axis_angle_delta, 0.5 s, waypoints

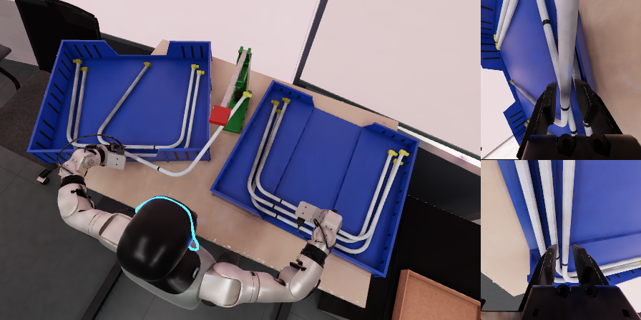R 307 -345 65, 24 -7 -97, 97 -5 24, 25. L 239 398 45, 64 -14 -76, -77 -10 -63, 26. Camera 20 -142 964, 38 14 -92, 43 -90 4

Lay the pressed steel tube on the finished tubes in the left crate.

right rotation: 0.97 0.09 -0.25 0.1; gripper: 2.5
left position: 0.4 0.0 -0.1; rotation: 0.47 -0.62 -0.63 1.1; gripper: 0.0
